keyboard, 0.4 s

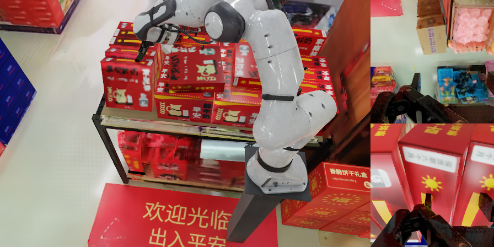R -225 885 1001, -48 87 7, -14 1 -99, 66. L -114 572 -114, -45 89 5, -13 -2 -99, 88. Camera 1136, 0 83 56, 100 0 0

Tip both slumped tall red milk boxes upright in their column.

R> a5 r5 s35 i1 x1
